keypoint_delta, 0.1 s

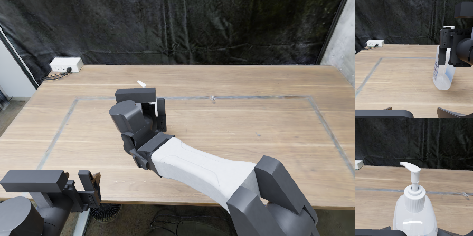R -103 480 459, -2 24 97, 100 -1 3, 73. L -236 468 251, 1 18 98, 100 0 -1, 74. Camera 643, -1 73 69, 100 2 0

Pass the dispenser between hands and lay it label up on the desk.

R503504512496501499496502502 L499515498500513497500513497
